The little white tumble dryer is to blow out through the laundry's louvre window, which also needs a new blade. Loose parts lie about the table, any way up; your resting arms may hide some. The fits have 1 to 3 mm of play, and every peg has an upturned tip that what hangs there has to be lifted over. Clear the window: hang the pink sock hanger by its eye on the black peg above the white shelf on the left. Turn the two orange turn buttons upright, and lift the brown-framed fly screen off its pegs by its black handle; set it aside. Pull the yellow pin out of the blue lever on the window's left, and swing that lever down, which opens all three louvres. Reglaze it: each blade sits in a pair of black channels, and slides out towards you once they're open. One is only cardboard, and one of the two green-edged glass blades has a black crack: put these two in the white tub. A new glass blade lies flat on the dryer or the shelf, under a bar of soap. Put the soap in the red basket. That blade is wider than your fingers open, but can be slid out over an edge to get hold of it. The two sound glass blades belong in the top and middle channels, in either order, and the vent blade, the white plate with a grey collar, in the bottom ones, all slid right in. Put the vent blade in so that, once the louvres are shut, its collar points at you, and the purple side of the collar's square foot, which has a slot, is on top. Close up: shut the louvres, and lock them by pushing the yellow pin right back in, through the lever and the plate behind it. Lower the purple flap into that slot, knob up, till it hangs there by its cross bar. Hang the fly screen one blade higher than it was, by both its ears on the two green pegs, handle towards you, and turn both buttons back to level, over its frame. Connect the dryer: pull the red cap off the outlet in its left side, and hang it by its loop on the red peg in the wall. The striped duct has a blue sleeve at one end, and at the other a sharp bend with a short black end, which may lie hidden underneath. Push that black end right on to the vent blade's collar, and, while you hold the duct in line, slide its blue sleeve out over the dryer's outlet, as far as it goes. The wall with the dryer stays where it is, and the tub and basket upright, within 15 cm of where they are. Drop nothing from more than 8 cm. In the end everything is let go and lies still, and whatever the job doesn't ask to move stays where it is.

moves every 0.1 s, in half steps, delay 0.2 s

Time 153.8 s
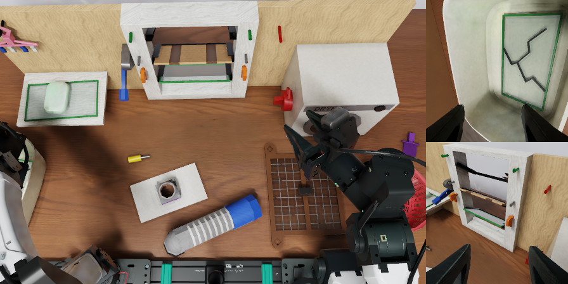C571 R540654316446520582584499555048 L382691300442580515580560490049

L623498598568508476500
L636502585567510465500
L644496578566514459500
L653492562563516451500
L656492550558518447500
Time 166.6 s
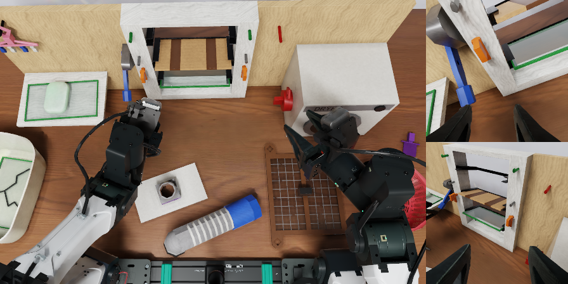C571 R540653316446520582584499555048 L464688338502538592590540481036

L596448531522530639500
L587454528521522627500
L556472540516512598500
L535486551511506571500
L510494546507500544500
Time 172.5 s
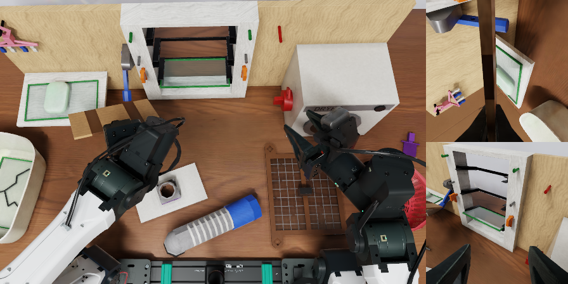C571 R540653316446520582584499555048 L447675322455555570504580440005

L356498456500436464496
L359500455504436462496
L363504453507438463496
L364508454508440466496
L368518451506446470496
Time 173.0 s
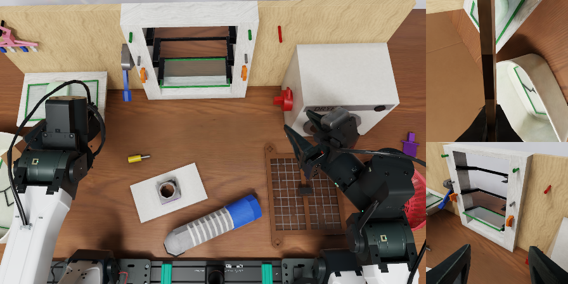C571 R540653316446520582584499555048 L412673313438567541548573452005

L370520452506450471496
L382520454505460478496
L390520456503466481496
L421538465501478485496
L443552476501488489496
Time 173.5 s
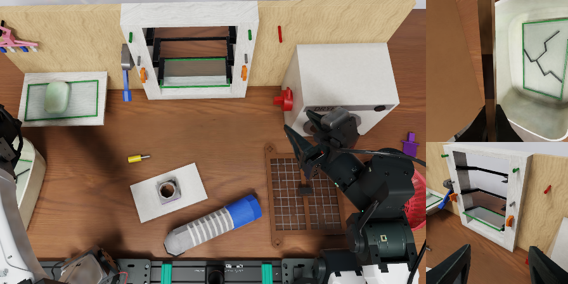C571 R540653316446520582584499555048 L380676301437577514575564482005

L477552488500498491496
L503558490496502491496
L515548492496504491496
L515534492496504491496
L514526494496502494496
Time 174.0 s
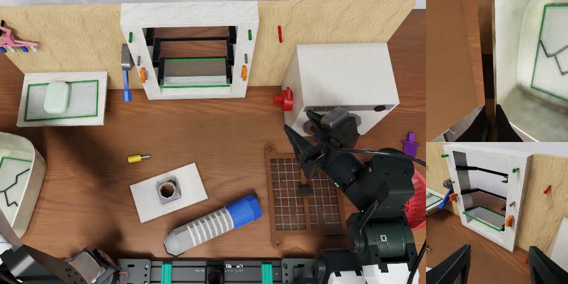C571 R540653316446520582584499555048 L369682297438578509577563491005

L513522493496502494496
L513524493496502494496
L513522493496502494496
L512518495496502494496
L506508496
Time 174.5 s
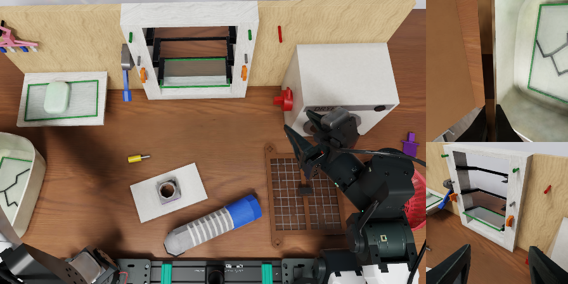C571 R540653316446520582584499555048 L370684297439579509578562490005

L504504497
L504504497
L504504497
hold
hold
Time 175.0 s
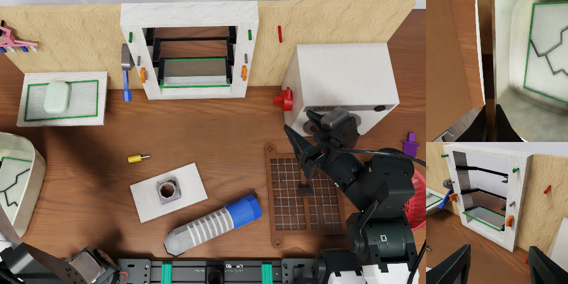C571 R540653316446520582584499555048 L371686297441580509579560489005

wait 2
L500512500
L499524502
L497552501
L496574504
L500584500
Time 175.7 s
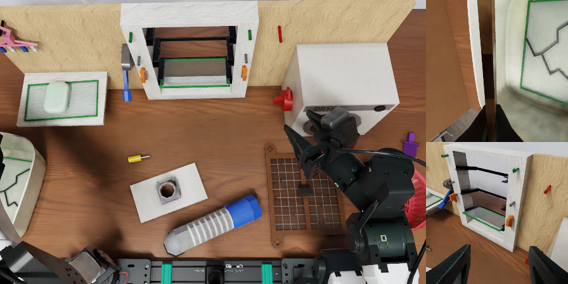C571 R540653316446520582584499555048 L371689296441580509579560489005

L501580498
L500560500
L499550502
L499536502
L499528502
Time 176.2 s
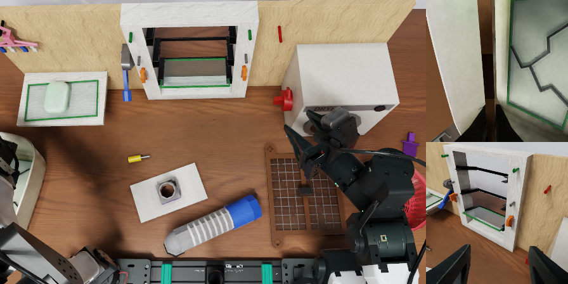C571 R540653316446520582584499555048 L371704296441580509579560489005

L496516503
L496508503
L496502503
L496500503
L496500503
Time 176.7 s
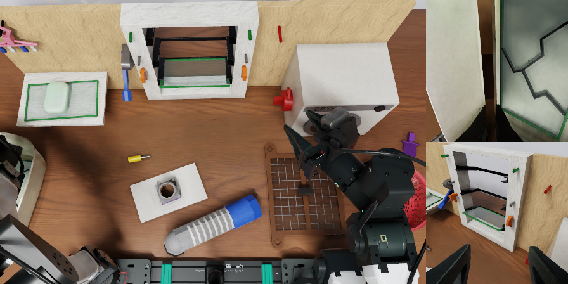C571 R540653316446520582584499555048 L371708296441581508580559489005

L496500503
hold
hold
L500500500502500501540
L500500500502500501540
L501500498500500500524
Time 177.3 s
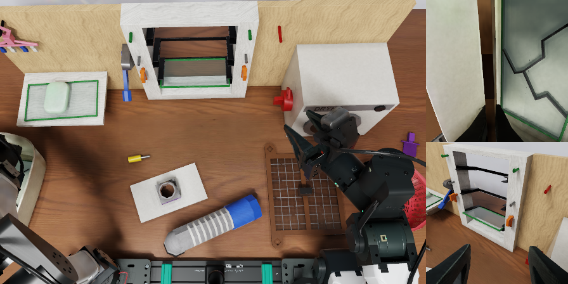C571 R540653316446520582584499555048 L371708296441580509579560489012

L500498500
hold
hold
L504492500500500500492
L510484498500500500492
L516474499
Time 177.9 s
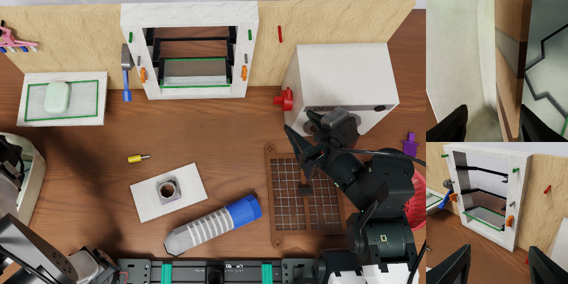C571 R540653316446520582584499555048 L371709296441580509579560489042

L519460503
L520440505508500506500
L521424511510500507500
L517398515509498509500
L510376521512498511500
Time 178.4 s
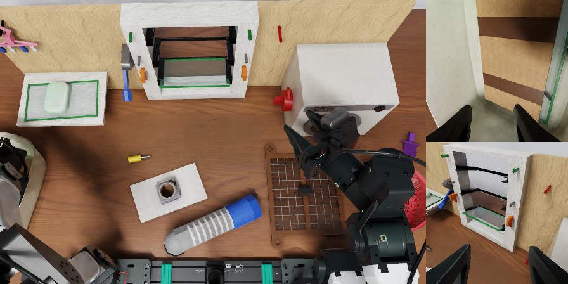C571 R540653316446520582584499555048 L376707293445583506582556486036

L531388540517510511500
L559410557520522505500
L599454575521540499500
L619482587522550496500
L640502587522556493500
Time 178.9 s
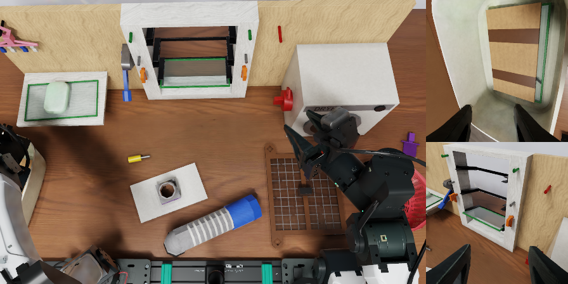C571 R540653316446520582584499555048 L385692298445583514580556480036

L651518579517558493500
L654518576518560496500
L653512573519558498500
L654508567519556503500
L653504564521554506500
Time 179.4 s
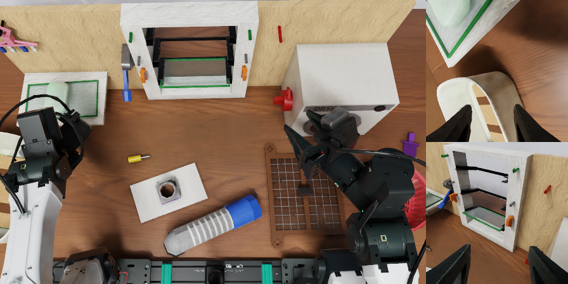C571 R540653316446520582584499555048 L413693316459580545566559454036

L650502563524550510500
L645506558523544516500
L644508553525540522500
L641506549528536525500
L637508545531532527500
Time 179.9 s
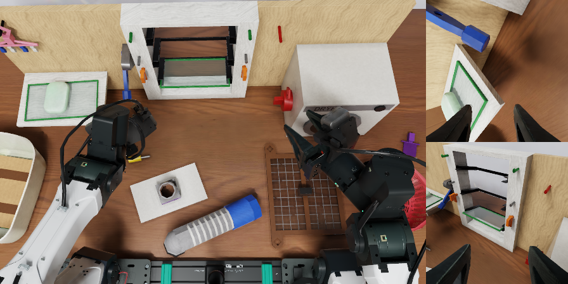C571 R540653316446520582584499555048 L448693333482566573542572445036

L637512540534528531500
L621524530535522533500
L605532522534518535500
L571538516527510536500
L547540513522506536500
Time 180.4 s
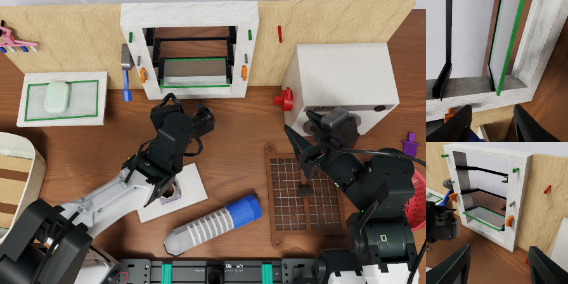C571 R540653316446520582584499555048 L480694345498540592521590462036

L525538526516502531500
L514538539510500525500
L508526542504500518500
L509504545504500509500
L506488532505498503500
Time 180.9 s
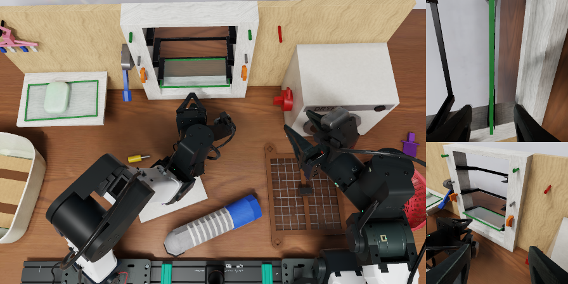C571 R540653316446520582584499555048 L489703350499527596503596473036

L510488521
L512490513
L511490510
L511488510
L511488510
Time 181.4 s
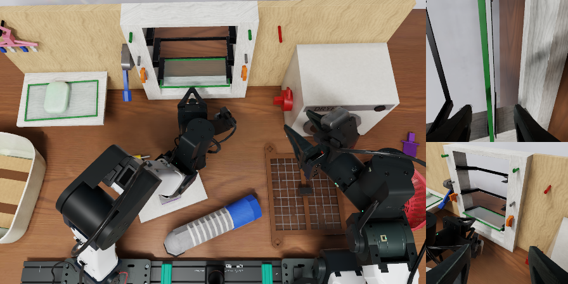C571 R540653316446520582584499555048 L488703354496526596500597474036

L510492507
L505496503
hold
hold
hold
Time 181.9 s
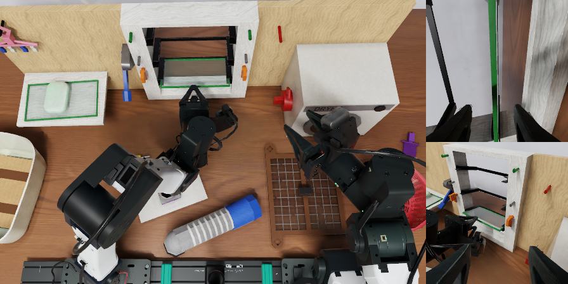C571 R540653316446520582584499555048 L489702355497525597501597475036

L502502514
L501506525
L499510538
L494512546
L493510544
L495508536
L499508520
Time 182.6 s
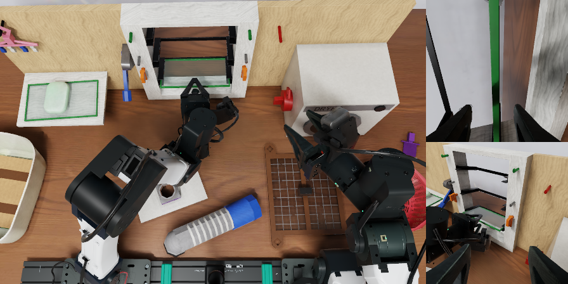C571 R540653316446520582584499555048 L490703361496524597502597476036

L500506509
L498504504
L497504501
L496504503
L497504501
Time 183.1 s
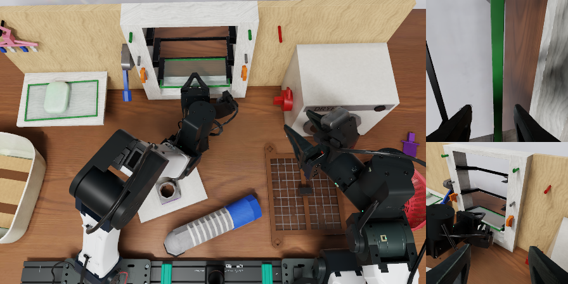C571 R540653316446520582584499555048 L490704365497524597502597476036

L497504501
hold
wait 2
L498502499500500500464
L498500499500500500464
L498500499500500500489
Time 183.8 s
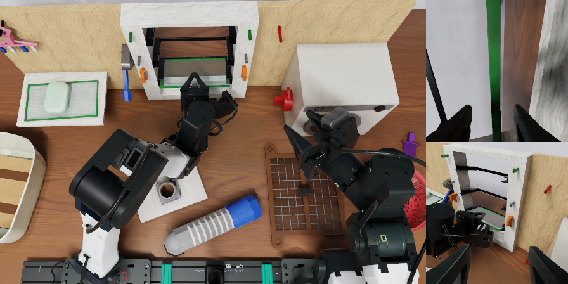C571 R540653316446520582584499555048 L490704365497524597501597476024

L499494502
L499494502
L499494502
L500494500
L500496500
L499496502
L498496499
L500496500
L500496500
L500496500
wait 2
L500494487
L500490473
L501486449
L500480428
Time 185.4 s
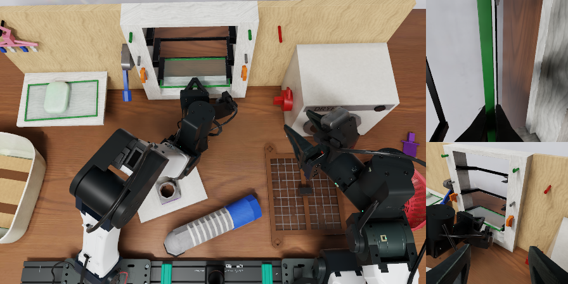C571 R540653316446520582584499555048 L490705364497525597501597475005

L499474410
L500474403
L499472396
L499470392
L505464397500500504496
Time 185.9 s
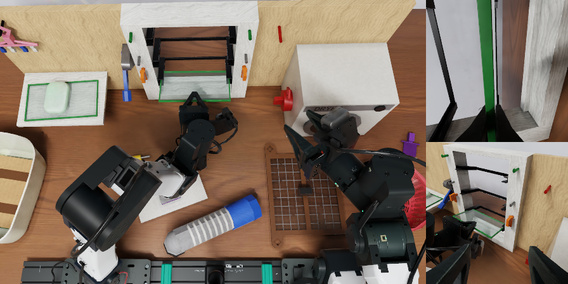C571 R540653316446520582584499555048 L490702351498525597500597475005

L512460405499504511496
L510438418500508518496
L508416426499510524496
L494394463504498504496
L481378502512486481496
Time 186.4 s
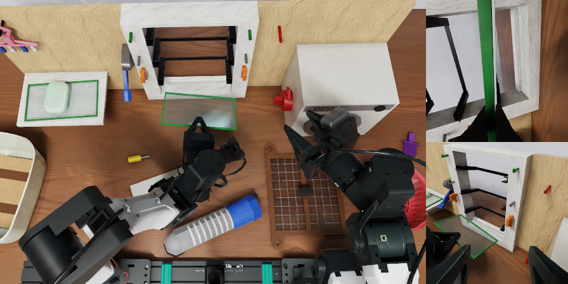C571 R540653316446520582584499555048 L493696333502530595487595471005

L481384537514480467496
L481402551515480463496
L484440546510486471496
L493468532506494483496
L503484517504498488496
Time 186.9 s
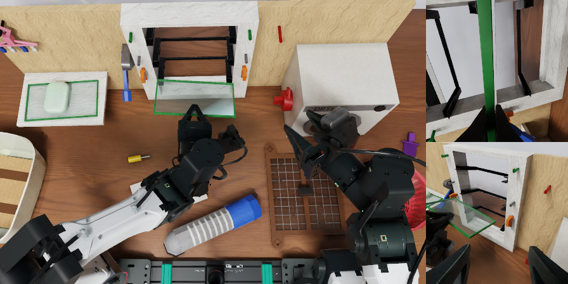C571 R540653316446520582584499555048 L491680335498526596494596474005

L509490509502500492496
L509488505502500492496
L507484504502500492496
L507484504502498492496
L505482503502498492496
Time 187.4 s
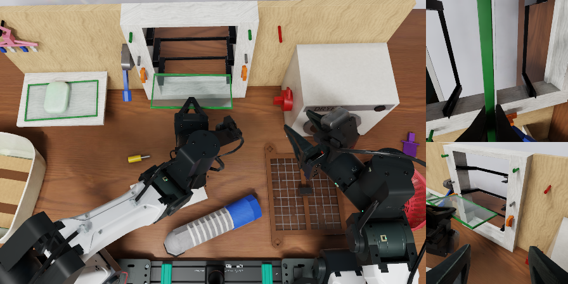C571 R540653316446520582584499555048 L490679338498526597497597474005

L504488502501498494496
L500496500
hold
hold
hold
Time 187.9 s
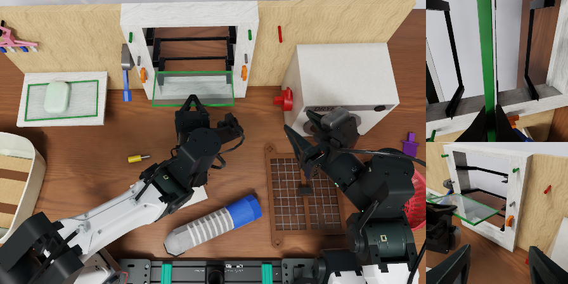C571 R540653316446520582584499555048 L490677339498525597500597475005

L499498506
L498500513
L498504521
L497510528
L499510529
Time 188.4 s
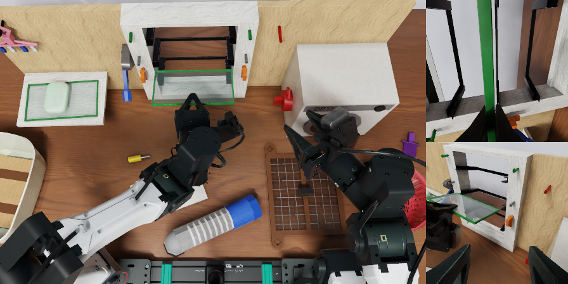C571 R540653316446520582584499555048 L490676340497525597501597475005

L501508525
L504506518
L504504509
L504504504
L503502504
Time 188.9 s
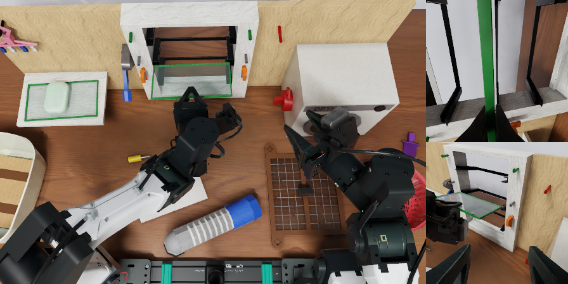C571 R540653316446520582584499555048 L489678344496525597503597475005

L503502504
L503502504
L503504504
hold
hold
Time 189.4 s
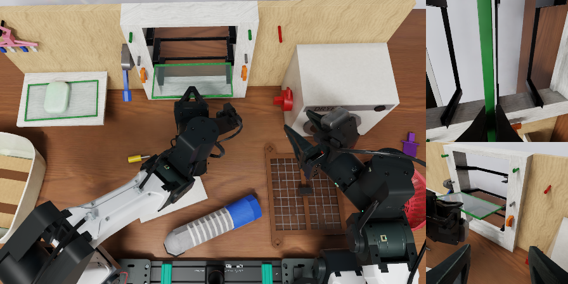C571 R540653316446520582584499555048 L490678344497525597502597475005

hold
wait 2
L499502502498498499496
L498506504496498500496
L498506508
L497508510495498497496
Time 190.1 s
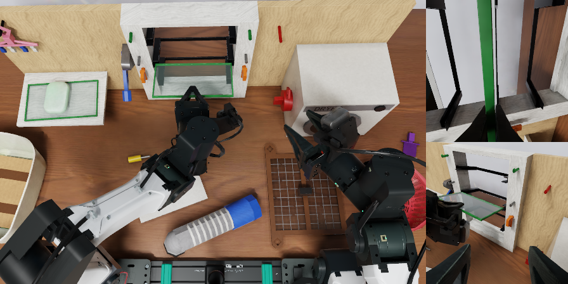C571 R540653316446520582584499555048 L490678345498525597500597475005

L498510513
L499510515
L500510518
L502508519
L501508512
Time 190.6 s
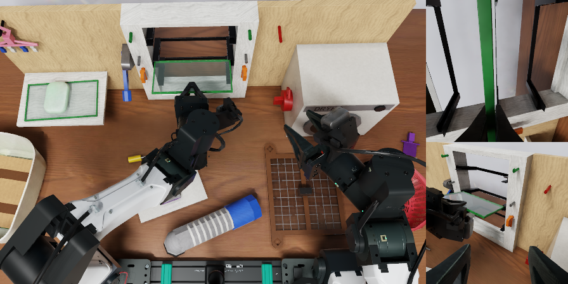C571 R540653316446520582584499555048 L490679347497527596501596473005

L500506504
L500504500
L500504500
L500504500
L500504500
L500504500
L500504500
L500504500
L500504500
L498504499
L498504499
L498504499
L499508511
L499510524
L499516542502500501496
